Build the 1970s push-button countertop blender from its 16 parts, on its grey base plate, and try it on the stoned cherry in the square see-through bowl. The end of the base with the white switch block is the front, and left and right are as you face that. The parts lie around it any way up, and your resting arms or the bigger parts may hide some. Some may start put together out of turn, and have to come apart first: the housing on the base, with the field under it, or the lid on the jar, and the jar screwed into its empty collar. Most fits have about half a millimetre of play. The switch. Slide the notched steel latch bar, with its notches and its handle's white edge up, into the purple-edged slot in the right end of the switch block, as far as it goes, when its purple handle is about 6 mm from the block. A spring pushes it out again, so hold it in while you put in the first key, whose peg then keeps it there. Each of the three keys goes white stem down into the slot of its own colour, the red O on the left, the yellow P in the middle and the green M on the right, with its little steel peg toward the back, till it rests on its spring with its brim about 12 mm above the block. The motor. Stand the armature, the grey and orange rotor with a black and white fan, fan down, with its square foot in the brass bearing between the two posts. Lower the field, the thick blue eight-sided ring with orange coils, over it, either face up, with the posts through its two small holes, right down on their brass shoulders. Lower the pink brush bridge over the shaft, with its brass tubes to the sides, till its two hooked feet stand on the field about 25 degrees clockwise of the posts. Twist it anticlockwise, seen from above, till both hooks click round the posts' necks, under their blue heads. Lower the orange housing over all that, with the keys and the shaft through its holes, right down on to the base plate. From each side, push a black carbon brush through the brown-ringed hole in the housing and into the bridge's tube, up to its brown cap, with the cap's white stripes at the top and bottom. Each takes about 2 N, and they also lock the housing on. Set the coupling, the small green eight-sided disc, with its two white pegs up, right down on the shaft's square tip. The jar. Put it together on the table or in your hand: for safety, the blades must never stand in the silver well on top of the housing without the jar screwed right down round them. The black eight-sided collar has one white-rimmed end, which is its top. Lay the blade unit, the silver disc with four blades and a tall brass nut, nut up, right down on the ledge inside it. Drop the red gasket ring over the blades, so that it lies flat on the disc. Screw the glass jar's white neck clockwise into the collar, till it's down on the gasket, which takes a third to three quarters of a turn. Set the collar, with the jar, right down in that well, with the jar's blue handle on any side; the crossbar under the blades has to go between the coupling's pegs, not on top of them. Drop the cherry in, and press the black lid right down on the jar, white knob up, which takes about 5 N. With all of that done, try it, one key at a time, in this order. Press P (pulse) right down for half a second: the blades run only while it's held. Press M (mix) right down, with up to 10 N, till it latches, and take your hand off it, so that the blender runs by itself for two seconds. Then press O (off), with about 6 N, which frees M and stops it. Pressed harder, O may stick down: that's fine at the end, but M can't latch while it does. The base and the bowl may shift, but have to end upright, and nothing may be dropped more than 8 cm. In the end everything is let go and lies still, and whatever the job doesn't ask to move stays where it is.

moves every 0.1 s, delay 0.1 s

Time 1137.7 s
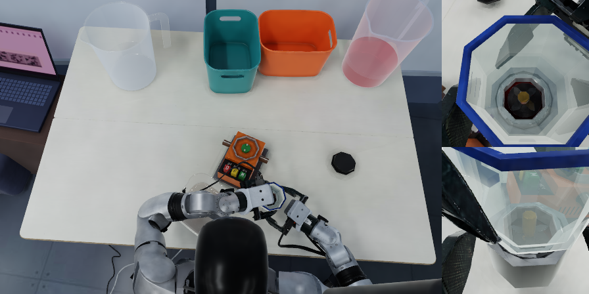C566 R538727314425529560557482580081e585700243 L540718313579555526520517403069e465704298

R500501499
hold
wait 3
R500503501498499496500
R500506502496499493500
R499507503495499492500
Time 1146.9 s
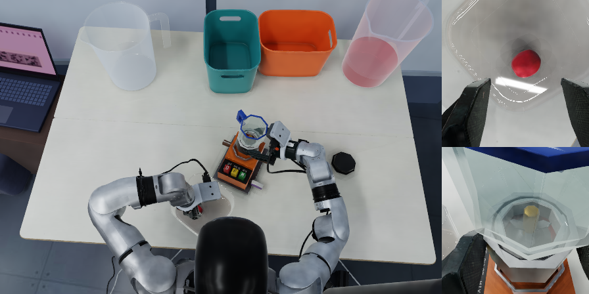C566 R523713352413534536540504592064e570699289 L488734310517598505526500404054e446676297

R497509501502499498490 L499501500
R497508500502499498490
R497504500502498497490
R498502500502498497490 L500499502
R497501500502499498490 L500499502
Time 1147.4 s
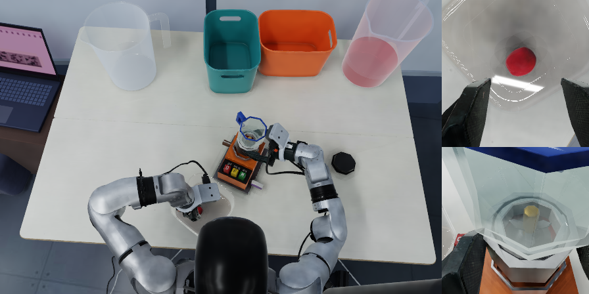C566 R523716352414535536540504592064e569700289 L488735309517598503527498404054e446676297

R497499500503498498490
R496498500503498498490
R497499500
R498499500
hold
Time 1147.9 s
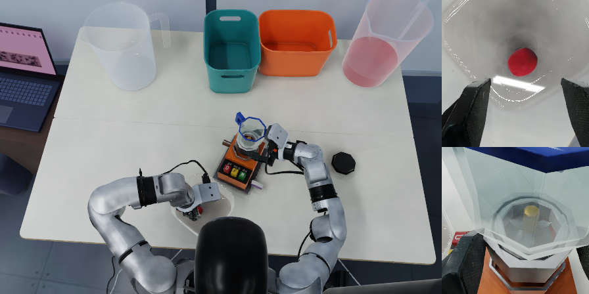C566 R523716352414536536539501592064e569700289 L488735309517598503526499404054e446675297

hold
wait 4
R499502500499499498490
R499505500498498495490
R500508500498499495490
R503512501498501497490
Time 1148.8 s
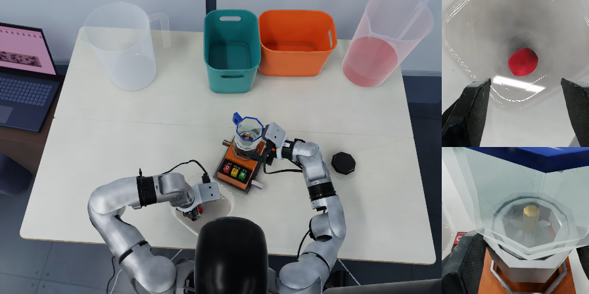C566 R521716352414538534537499593064e569699290 L488735309517598503527499404054e446675297

R503511500
R502510500
R502510500
R502509501
R503509501
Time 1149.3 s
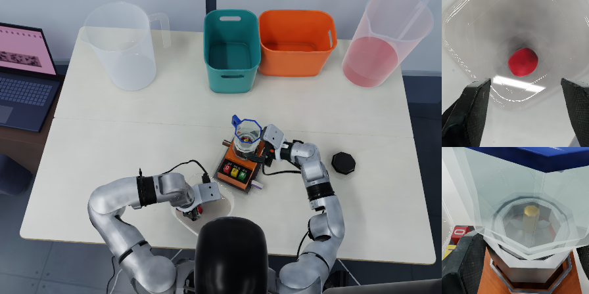C566 R521718352414539533536500593064e568700290 L488735309517598503527499404054e446675297

R503510501
R504512500
R504514500497501499490
R504513500497501499490
R505513500496502498490
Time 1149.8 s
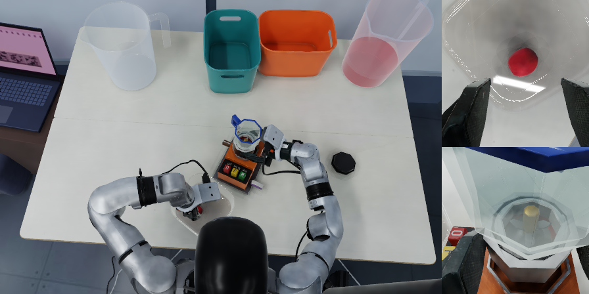C566 R521718352413537533535498594064e567700290 L488735309517598503527499404054e446675297

R505513499496502497490
R504513499496502497490
R504513499496502497490
R505513499496502498490
R504513499496502498490
R504512499497502498490
R504511499497502498490
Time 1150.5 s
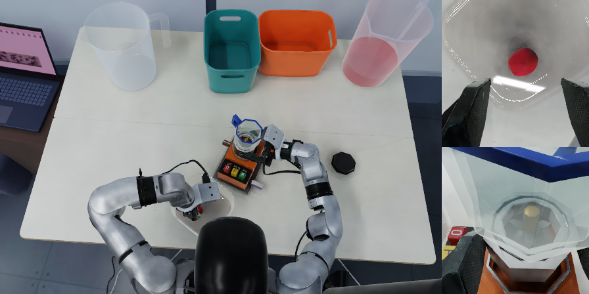C566 R521719352413537533535498594064e567700290 L488735309517598503527499404054e446675297

R503511499497502498490
R503511499497502498490
R503511499497502498490
R504511499497502498490
R503511499497502498490
R504511499497502498490
R504511499497502498490
R504511498497502498490
R502506499498501499490
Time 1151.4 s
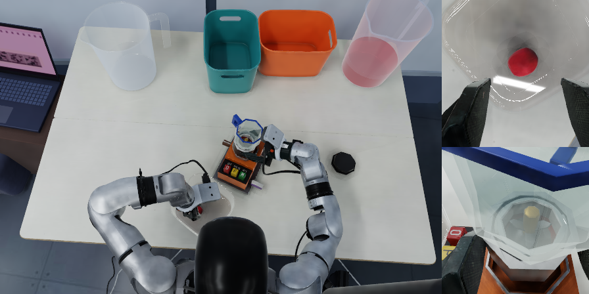C566 R521719353414537533535498594064e567700290 L488735309517598503527499404054e446675297

R501501500499500500490
R501498499
R502494499
R503493498497502497490
R505491499496503493490
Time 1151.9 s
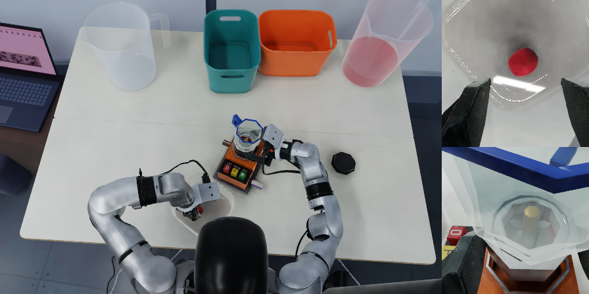C566 R522719352415540533536499593064e568699290 L488735309517598503527499404054e446675297

R503493499497502495490
R499494500
R499496501
R499496501
R499496501
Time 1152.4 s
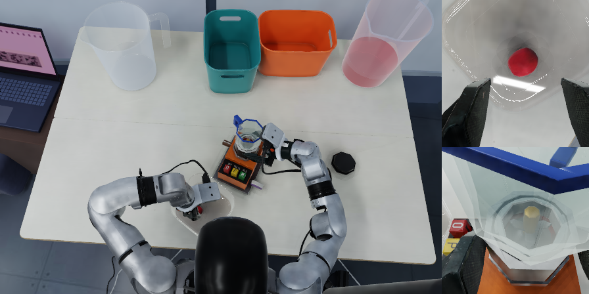C566 R523719352418546533538501592064e569698291 L488735309517598503527499404054e446675297

R499495501
R499495501
R499495501
R499495500
R499495501
R499495500
R500496501
R499496501
R500497500
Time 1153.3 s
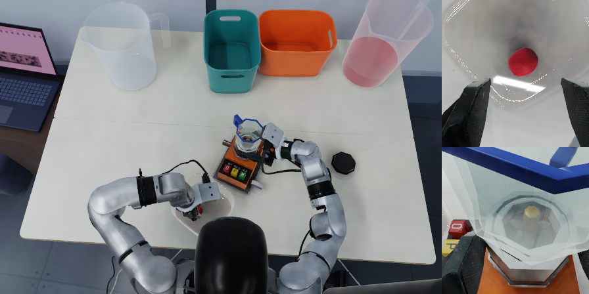C566 R522719352418546534538500592064e569698291 L488735309517598503527499404054e446675297

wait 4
R500501500
R500502500
R500503500
R500504500
R499505499
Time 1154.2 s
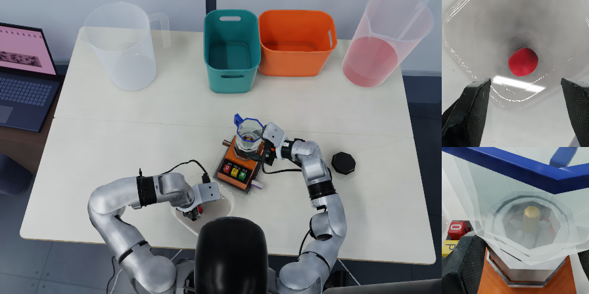C566 R523718352418545534538500592064e569698291 L488735309517598503527499404054e446675297

R499506499
R499507499
R498508499
R499509499
R499509499
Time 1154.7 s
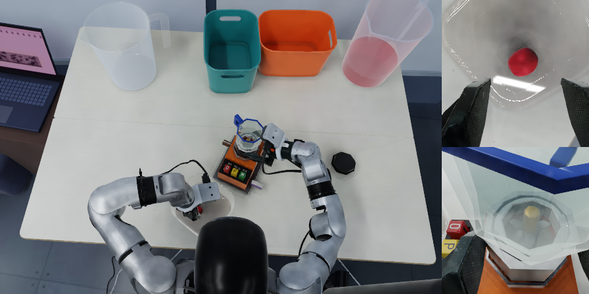C566 R523719352417544534538500592064e568698290 L488735309517598503527499404054e446675297

R500509500
R500509500
R500508499
R500507499
R500506499
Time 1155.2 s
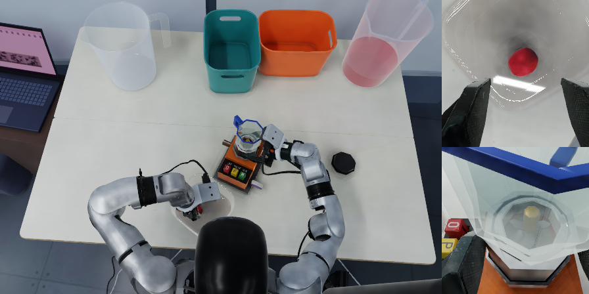C566 R522721352417544534538501592064e568699290 L488735309517598503527499404054e446675297

R500506499
R500506499
R500505500
R500504500
hold
hold
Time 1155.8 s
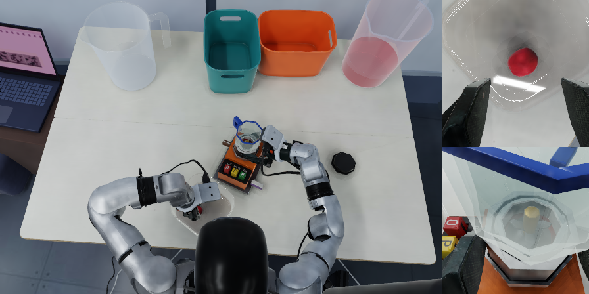C566 R522722352417544534538500593064e568699290 L488735309517598503527499404054e446676297

hold
R500500500 L502512501501498500500
R500499500500500501490 L504523502501496500500
R500499500500500501514 L505526501500496500500
R500499500500500501510 L503522502
R500499500500500500506 L502516502
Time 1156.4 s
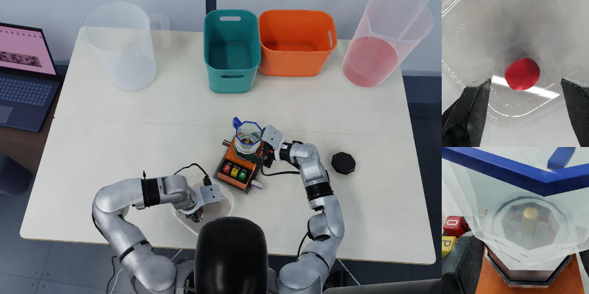C566 R522722352417544534538500593070e568699290 L489741309517598504530498405054e447680297

L501513501
R508496497 L501507500
R516492494 L501504499
R524489491499502501500 L502502498499501500460
R527488490498504502500 L501502498499501500460
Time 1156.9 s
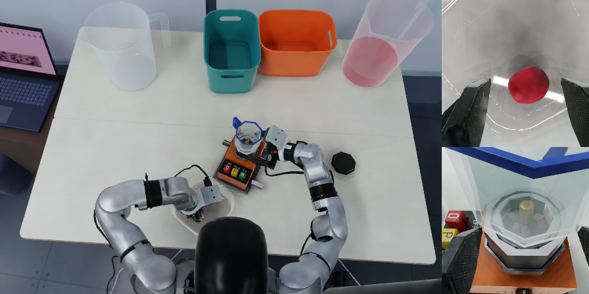C566 R526720351418546535538499592073e570699289 L489745310517598505531500405047e447682298

R529491494498510504500 L501502498499501500473
R529496498498515505500 L501501498500500500484
R531500501498520505500 L500501498500500500484
R532499503498521504500 L501501498499500500484
R533500502499522503500
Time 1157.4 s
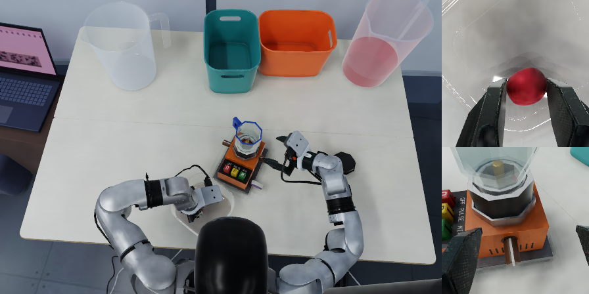C566 R540720349426545549556503583073e578699280 L490745310517598505531500405029e447682298

R533501502499522502500
R534501500500522501500 L501501498
R534501500500522501500 L500501498
R535502498500522500505 L500501498
R535502498501522500505
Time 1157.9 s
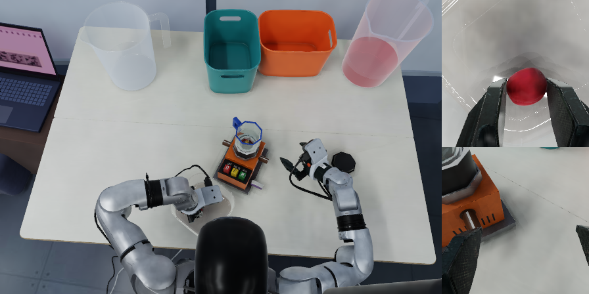C566 R556723349446546570580503559074e582701271 L490745310517598505531500405029e448682298

R536503497501522499500
R536502496501522499500
R536503495501522499500
R535504494501522500500
R534506494501523500500
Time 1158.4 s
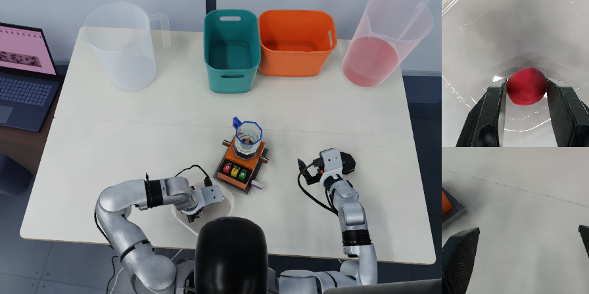C566 R573726347477547585597500526078e583703263 L490745310517598505531500405029e448682298

R534507493500523501500
R534508493499523501500
R533509492499522501500
R521506494499514500500
R519507494498513500500
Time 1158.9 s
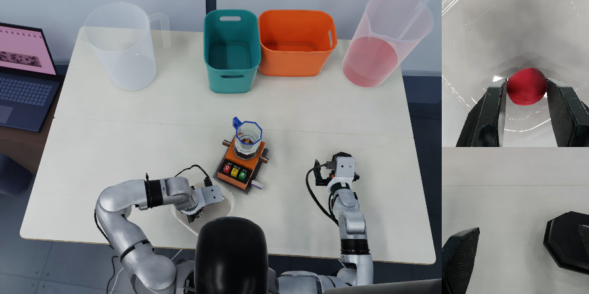C566 R585729344503546589600500496078e582707259 L490745310517598505531500405029e448682298

R518508494498513501500e494509498
R519509493498513502500e493510499
R515506494498509500500
R516504496498508498500
R513506497498508498500
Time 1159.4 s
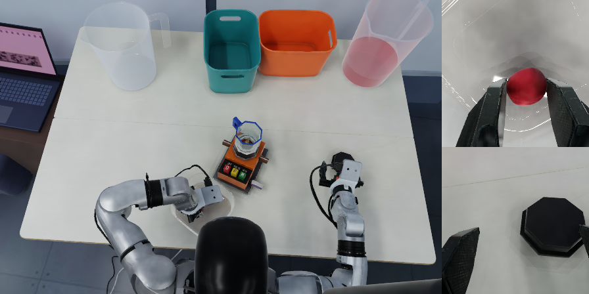C566 R591732343517548586598502480078e579710259 L490745310517598505531500405029e448682298

R513507497498508499500
R513507497498507498500
R513506497498507498500
R512506497498507498500
R510506497498506499500
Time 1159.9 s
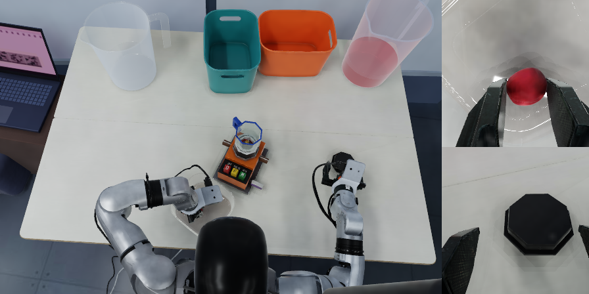C566 R595734343524549584596503471078e578711260 L490745310517598505531500405029e448682298

R508504497498503499500
R506503497
R504502497
R504501498
R503501498
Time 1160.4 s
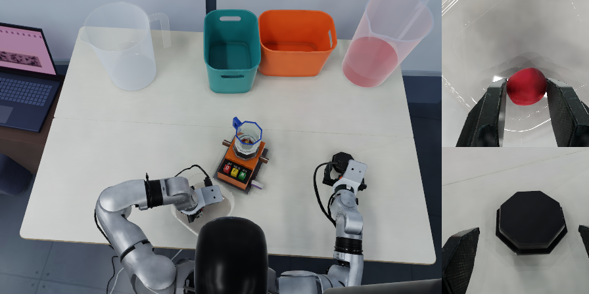C566 R597735342527550582594503467078e578712261 L490745310517598505531500405029e448682298

R503501498
R503501498
R502501498
R501501498
hold
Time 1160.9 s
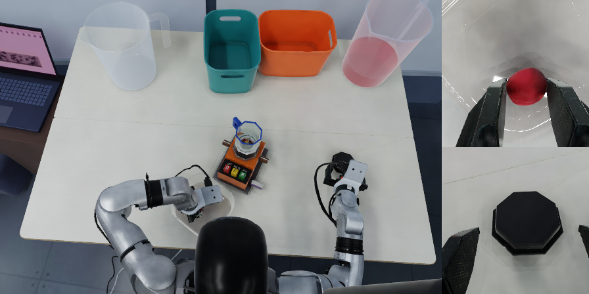C566 R597735342528550582594502467078e578712261 L490745310517598505531500405029e448682298

hold
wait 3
R502507507 L500489499
R504515515500499499500 L500478499
R505517517 L502465503501500499490
R504517513 L504459509504499499490
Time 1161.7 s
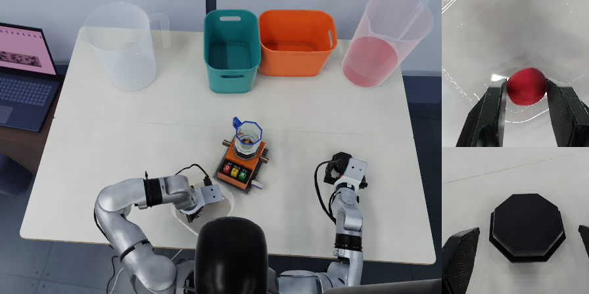C566 R598737345528550582595500468078e578712263 L489741310516599504531499405029e448680298

R502512509 L503463509504499499490
R501508507 L506468516506498498490
R499507506 L508471526510496497490
R499506507 L510470532512495496490
R499505506 L512470534512495495490e508480501
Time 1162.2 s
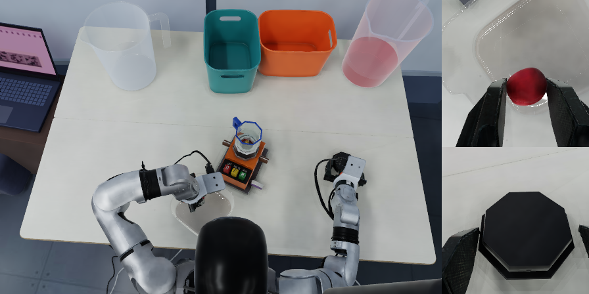C566 R600741348528551582595500468078e576712267 L492728316518597513533507406029e449672298

R499505505 L513469535512494495490e509480501
R498504505 L512470534512494495490
R497502505 L511471532511493495490
R497501504 L512468533512493494490
R497501503 L514465533512493493490
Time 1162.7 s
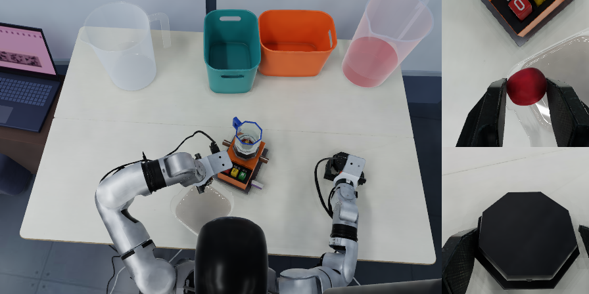C566 R601743349528551581595500467078e576712268 L497717329523593529541518410029e453665299

R497500503501499501476 L514463533512492491490
R497500502501499501476 L515461532511492490490
R496500502501499501484 L515461531511491490490
R497500502501499501483 L516459529510490489490
R498500501500499500483 L516459528509489488490
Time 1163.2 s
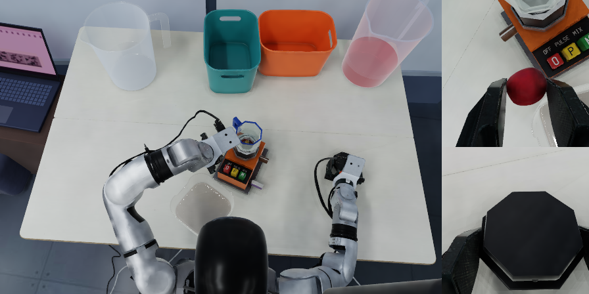C566 R601743349528550582595500468071e576712269 L504704341529585543553524418029e458662300

L514463522507491488490
L516463521505489487490
L519461521504487486490e520497505
L523465518502485485490e526499506
L520470515500484484490
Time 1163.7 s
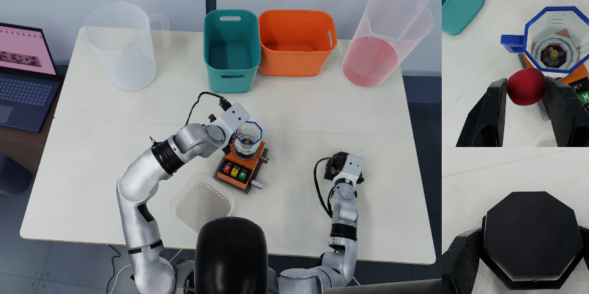C566 R600743350527550582595500469071e575712269 L512691350534577554568519430029e466659301

L521482510496484486490
L524490506494486488490
L516495503495490492490
L505500503498493495490
L503504501499497497490
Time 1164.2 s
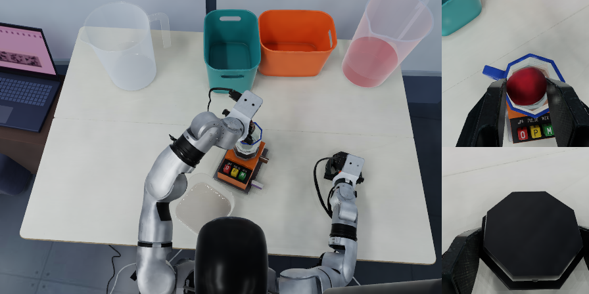C566 R600743350527550582595500469071e575712269 L521689353534576555583503445029e477663304

L506505499
L507501499501500498490
L507501499e505511502
L506500499501499499490e506511502
L504499500
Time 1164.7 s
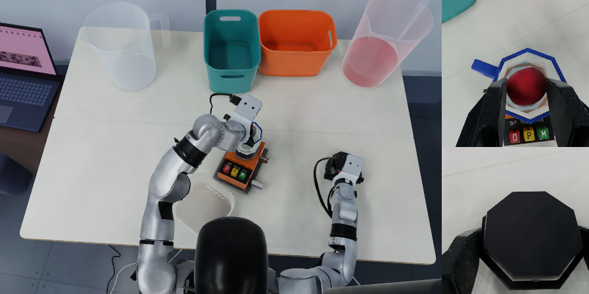C566 R600743350527550582595500469071e575712269 L523694353535578553584499446029e478668305

L502496501502499499490
L503499501
L504496500
L503494500e504502500
L502492500
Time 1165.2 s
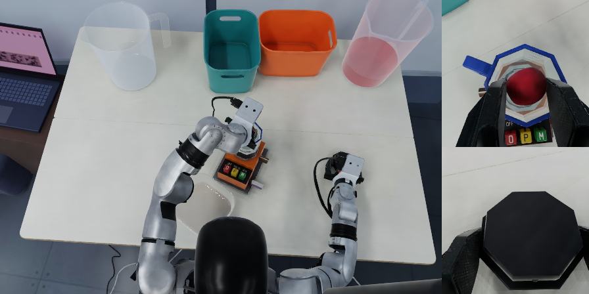C566 R600743350527550582595500469071e576712269 L524697352534578553585498447029e479671305

L501492501
L500491502
L501492501
L501493500
L501495500
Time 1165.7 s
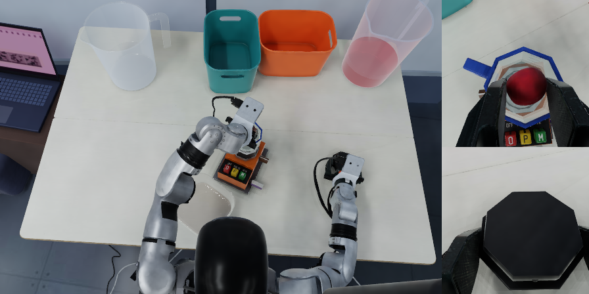C566 R600743350527550582595500469071e576712269 L524696353534577553585499447029e480672305

L501496500
L501497500
hold
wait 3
R500488500 L500505500
R500476500 L500510501
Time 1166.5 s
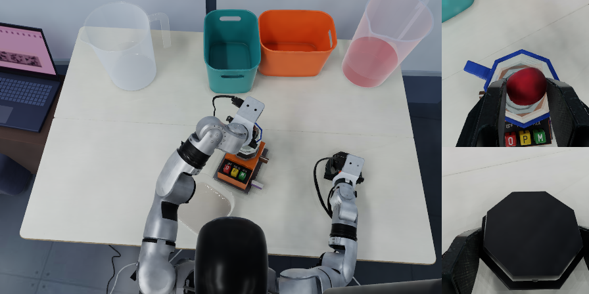C566 R600743349527551582595500469071e576712268 L524695352535577554584499446029e480672305

R495472501503500494490 L499514501
R489476502506500489490 L499515502
R486483502507499484490 L499516501
R485487503507499480490 L499516502
R486487503508500478490 L499511501e503512500
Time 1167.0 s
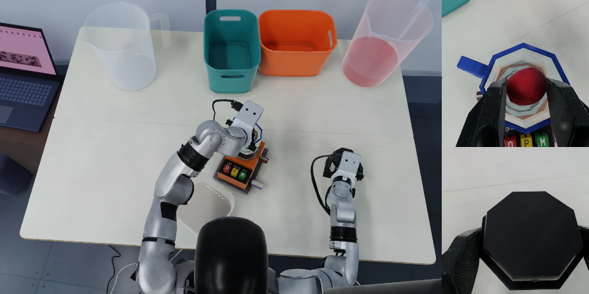C566 R598734349534543583594485469071e577711267 L524700353535576554584499446029e479675306

R485487503508500477490 L499506501e504508500
R485487503508499477490 L500502500
R485486503507499477490 L498501501
R483487502507499477490 L499503500499499500514
R482487502507499478490 L500503499499499500509
